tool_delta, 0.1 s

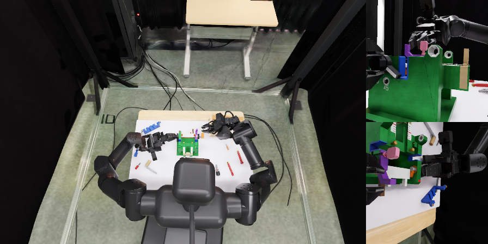R 143 1186 563, -87 49 4, 2 -3 100, 17. L -49 1241 537, 97 1 24, 0 100 -2, 20. Camera 1337, 1 89 46, 100 -1 0

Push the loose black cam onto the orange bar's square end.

R500500500500500500499 L501500503500500500480
